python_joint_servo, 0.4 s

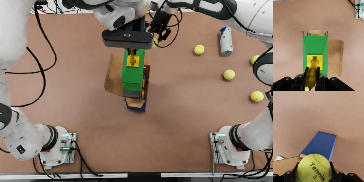R joints 20 24 20 -83 22 100 33, 462 -48 322, -36 33 -87, -6 -94 -34, 62. L joints -49 8 -18 -65 1 71 120, 244 41 567, -4 1 -100, 9 100 1, 19. Camera -81 21 1039, 35 1 -94, 0 -100 -1
right.servo_j([0.343, 0.422, 0.345, -1.446, 0.379, 1.750, 0.577])
right.gripper.move(0.062)
left.servo_j([-0.849, 0.143, -0.306, -1.141, 0.014, 1.244, 2.092])
left.gripper.move(0.019)

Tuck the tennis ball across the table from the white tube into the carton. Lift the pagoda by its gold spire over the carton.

right.servo_j([0.371, 0.457, 0.345, -1.365, 0.377, 1.706, 0.676])
right.gripper.move(0.023)
left.servo_j([-0.844, 0.176, -0.301, -1.129, 0.058, 1.293, 2.153])
left.gripper.move(0.000)
